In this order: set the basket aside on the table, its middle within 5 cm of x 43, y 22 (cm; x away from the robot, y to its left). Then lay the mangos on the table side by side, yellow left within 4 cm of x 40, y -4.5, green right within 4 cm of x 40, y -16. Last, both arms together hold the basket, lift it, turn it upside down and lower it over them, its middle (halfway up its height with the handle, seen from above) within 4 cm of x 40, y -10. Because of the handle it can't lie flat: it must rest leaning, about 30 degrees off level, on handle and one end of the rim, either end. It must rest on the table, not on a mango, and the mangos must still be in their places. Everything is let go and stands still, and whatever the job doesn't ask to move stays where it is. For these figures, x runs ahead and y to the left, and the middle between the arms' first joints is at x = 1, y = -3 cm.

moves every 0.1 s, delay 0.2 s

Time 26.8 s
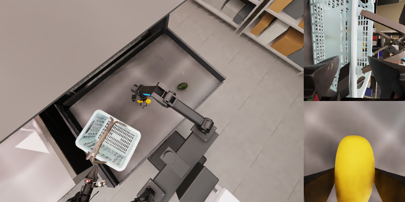C576 R484754308499600491485491402054 L403719188519533593515406530054

R487502472500523500490
R488502472500524500490
R489502472501524500490
R489502473501524500490
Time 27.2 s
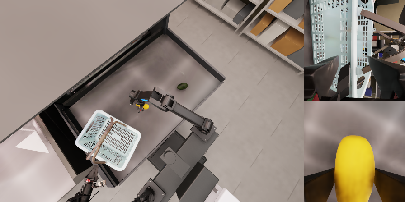C576 R479754297498600491462491408054 L403719188519533593515406530054

R488502473501524500490
R488506475501521500490
R487509478501517500490
R492509486501511500490
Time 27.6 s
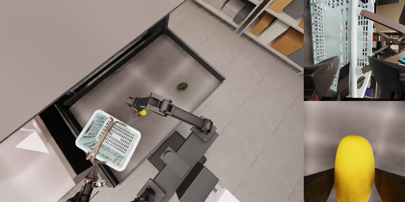C576 R474755285496600492438491422054 L403719188519533593515406530054

R495512491501506499490
R494513494502503499490
R494514494
R497512495
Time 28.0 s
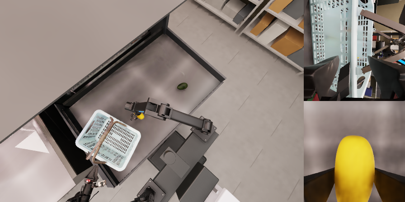C576 R469757279494600492429491430054 L403719188519533593515406530054

R499511496
R501511499
R501511501
R502511501
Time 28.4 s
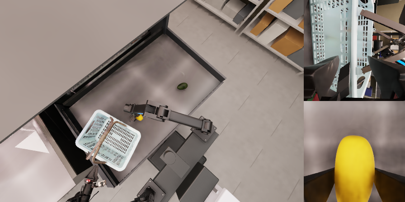C576 R467761276494600493429491430054 L403719188519533593515406530054

R502508501
R502508502
R502508503
R502507503
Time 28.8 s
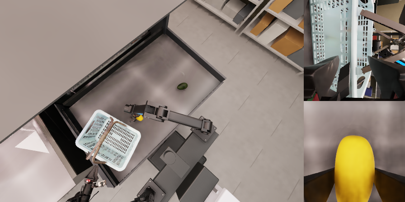C576 R467763276495600492429491431054 L403719188519533593515406530054

R502505502
R502503502
R502503503
R502503503
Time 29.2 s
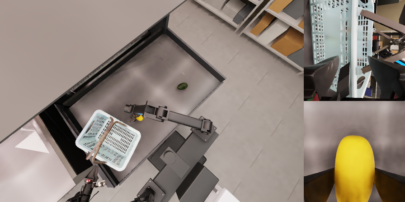C576 R467764276495600492428491431054 L403719188519533593515406530054

R502503503
R502503502
R502502501
hold
hold
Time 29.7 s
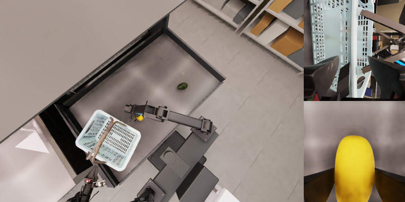C576 R467765277495600494428492431054 L403719188519533593515406530054

hold
R501501500500500500522
R501501500500500500522
R500500500500500500516
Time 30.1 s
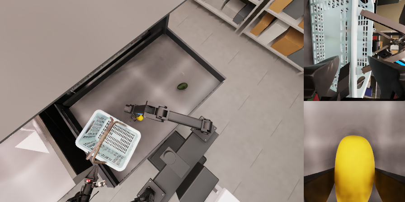C576 R467765277495600494428493431056 L403719188519533593515406530054

hold
hold
hold
hold
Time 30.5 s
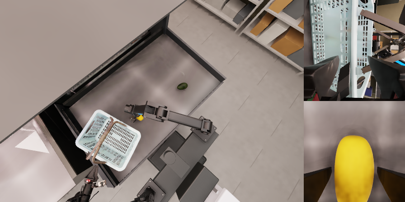C576 R467765277495600494428493431075 L403719188519533593515406530054

R501492500
R501485500
R501470503
R502459506500499501500
R510466512500496501500
R518477518500493500500
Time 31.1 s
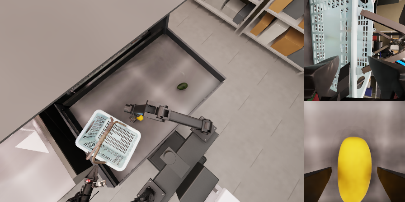C576 R468758277496600494428493431075 L403719188519533593515406530054

R526490522499491499500
R527495522499490499500
R527496522499489500500
R527496522500488501500
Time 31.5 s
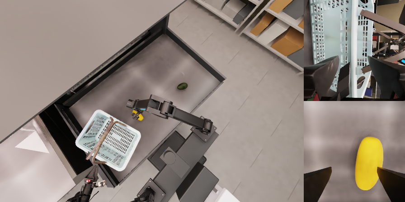C576 R477751283498600494433494426075 L403719188519533593515406530054

R526495522500488502500
R526495522500488502500
R527496522499488502500
R527496522499488501500
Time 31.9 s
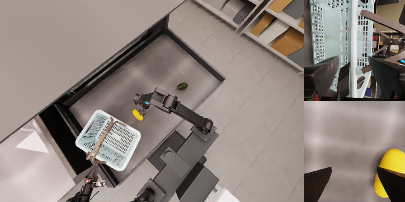C576 R489750292500600493442494419075 L403719188519533593515406530054

R527496522500488501500
R527496522500488501500
R527496522500489502500
R528496523500489502500
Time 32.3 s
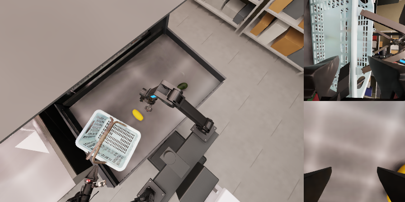C576 R501749300501600491453493412075 L403719188519533593515406530054

R528496523501489502500
R528497522501488502500
R528497522501488501505
R528496522501488501505
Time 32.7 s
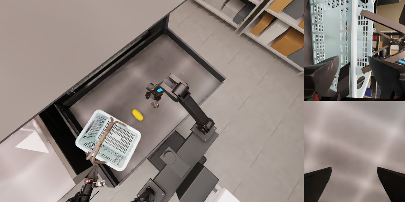C576 R513749308501600492463493407075 L403719188519533593515406530054

R528496521501489502500
R529496521500489502500
R529496521500489502500
R529496521501488502500
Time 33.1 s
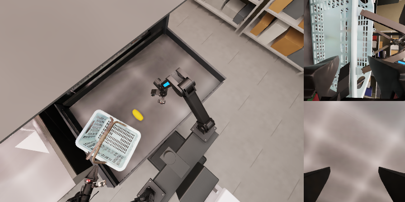C576 R526748317502600493474494404079 L403719188519533593515406530054

R529496520501488502500
R529496520501488502500
R529496520501488502500
R529496520501488502500
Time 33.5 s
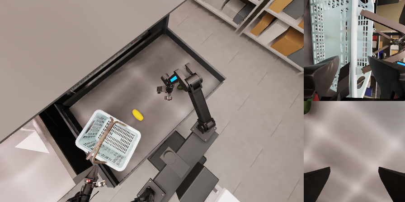C576 R538748325502600494486495401079 L403719188519533593515406530054

R529496520501488502500
R529496521501489502500
R529496522502488502500
R529496520501488502500
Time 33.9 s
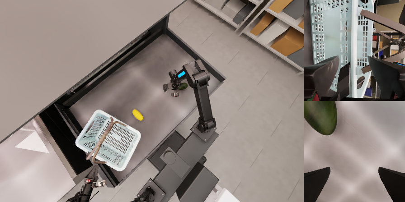C576 R550747332502600496498496400079 L403719188519533593515406530054

R528497518501489502500
R525497516501490502500
R518498510500492502500
R514498508500493502500
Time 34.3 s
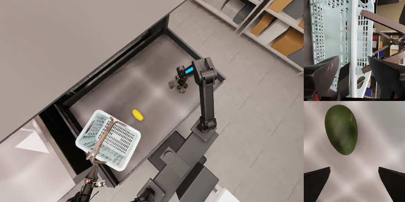C576 R562746340501600499509499400079 L403719188519533593515406530054

R511499506499494502500
R510499506499494502500
R508499504499495502500
R506498503500496502500
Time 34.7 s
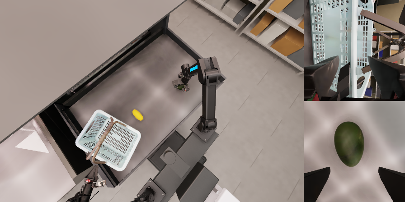C576 R569746344500600500516500401079 L403719188519533593515406530054

R503499502500497502500
R503499502500497502500
R503499503500497502500
R504499504500497502500
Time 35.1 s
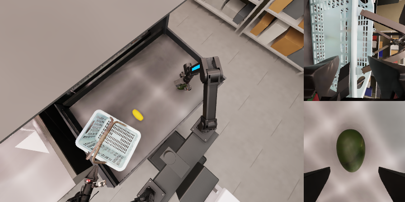C576 R572746345500600500520500402079 L403719188519533593515406530054

R502499503
hold
R498499499
R498499499
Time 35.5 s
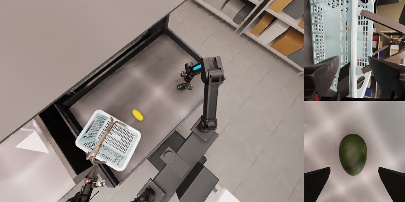C576 R574746347500600501522501402079 L403719188519533593515406530054

R497499499
R497499500
R498499500
hold
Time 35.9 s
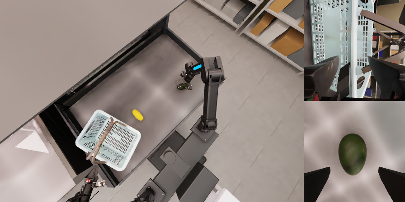C576 R574745347499600500523500403079 L403719188519533593515406530054

hold
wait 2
R500507500
R500514500
R500526500500498500500
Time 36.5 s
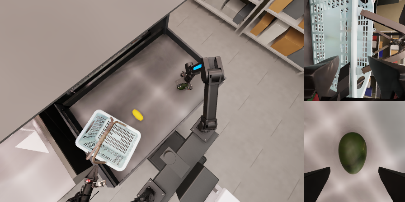C576 R574746347499600500523500403079 L403719188519533593515406530054

R500533501500497500500
R499534502501497500500
R499531501
R499523502
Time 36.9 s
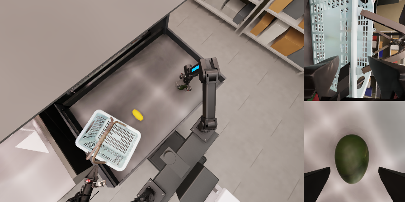C576 R574755346499600499525500403079 L403719188519533593515406530054

R499516502
R499508502501499500467
R499503501501499500467
R499501500500500500480
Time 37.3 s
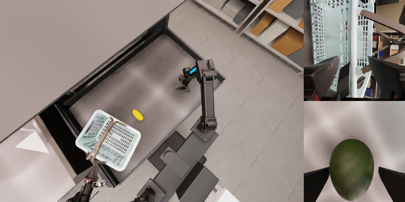C576 R574763347498600500526500403073 L403719188519533593515406530054

R499501500500500500485
R500501499500500500485
R499501499500500500485
R499496499
R500490499
R500480500
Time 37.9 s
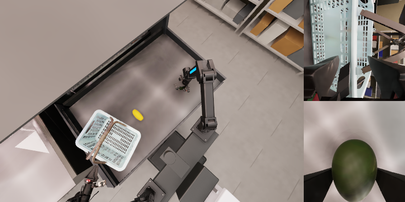C576 R574764347498600500526501403062 L403719188519533593515406530054

R500472502
R500474501
R500481499
R500491497
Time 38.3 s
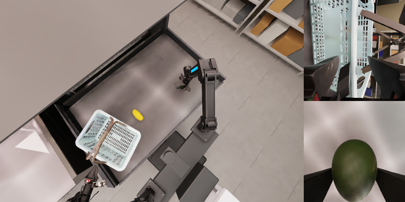C576 R574756347498600501526501403062 L403719188519533593515406530054

R500496498
R500498499
R500498499
hold
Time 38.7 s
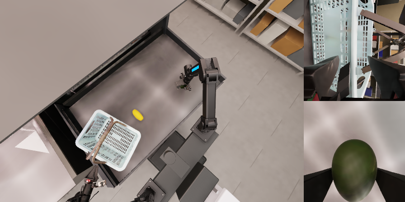C576 R574753347498600500526501403062 L403719188519533593515406530054

hold
hold
hold
hold
hold
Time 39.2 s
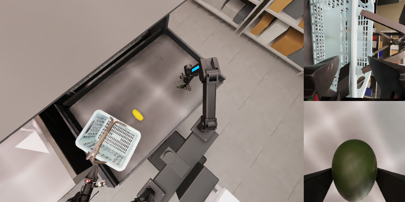C576 R574753347498600500526501403062 L403719188519533593515406530054

R497496499500501500490
R494493497500503500490
R488485493500506500490
R482480490500509500490
R478478489500511500490
R477479488500513500490
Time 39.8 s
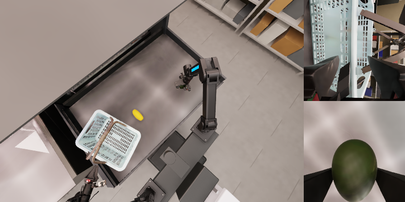C576 R571749345499600500523500403062 L403719188519533593515406530054

R475485485500513500490
R472491484500513500490
R470497483500514500490
R469499484501514500490
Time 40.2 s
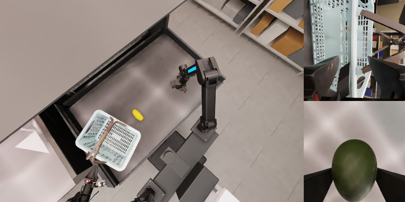C576 R561742339499600500510500400062 L403719188519533593515406530054

R468500485501514500490
R468500486501514500490
R469500486501514500490
R469500485501514500490
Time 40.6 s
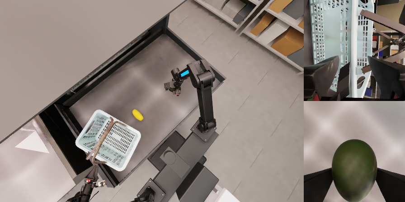C576 R549741332500600499495499400062 L403719188519533593515406530054

R468500485502514501490
R468500485502514501490
R468500485501514501490
R468499485501514500490
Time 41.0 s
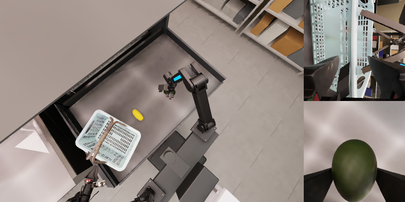C576 R537741325500600499481499402062 L403719188519533593515406530054

R467499486502514500490
R467500486502513500490
R469500486501514500490
R469501486501514500490
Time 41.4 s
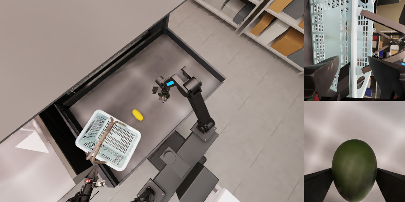C576 R524741318500600500467500406062 L403719188519533593515406530054

R469502485501514500490
R469502485501514500490
R470507486501514500490
R471511487501514500490
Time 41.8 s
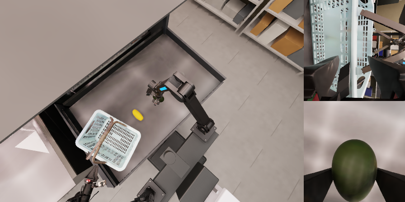C576 R512741311500600500453500411062 L403719188519533593515406530054

R473517487501513499490
R473520488501513499490
R474521488501513500490
R474520488502514500490
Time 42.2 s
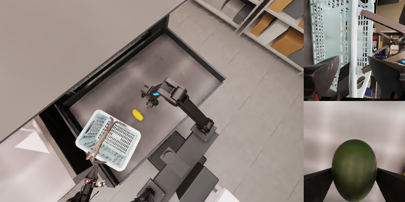C576 R501746305501600500441500419062 L403719188519533593515406530054

R475520488502511500490
R478519488502508500490
R486515492501506500490
R490513495502504500490
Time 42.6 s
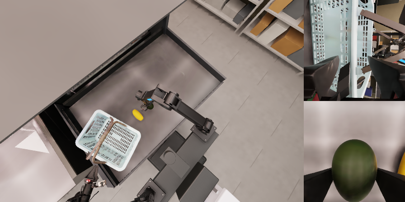C576 R491753299501600500432500427062 L403719188519533593515406530054

R491512497502503500490
R492512497
R493510497
R495509500
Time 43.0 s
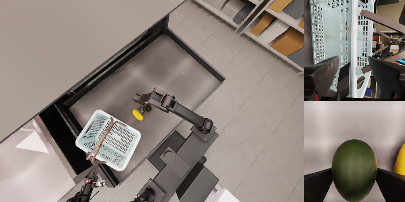C576 R487758295501600499429500430062 L403719188519533593515406530054

R496509503
R497509503
R498509503
R498508504
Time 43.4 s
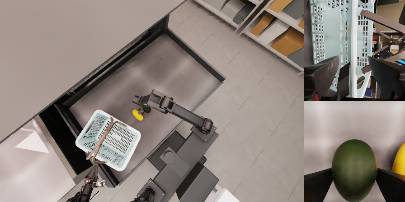C576 R486761293502600499429500430062 L403719188519533593515406530054

R497507505
R497505505
R498503505
R498502505
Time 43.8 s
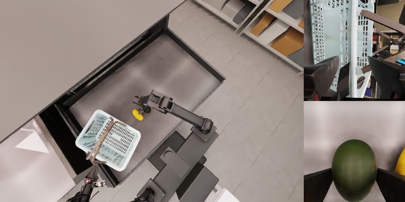C576 R486763293502600499429501430062 L403719188519533593515406530054

R498502505
R498502504
R498502504
R499502504
R499501504
R499501503
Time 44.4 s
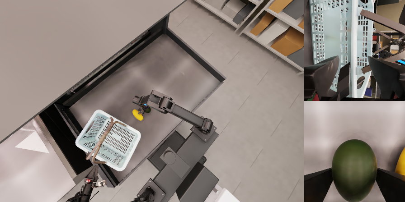C576 R485763293502600499428501430062 L403719188519533593515406530054

R499501502
hold
hold
hold
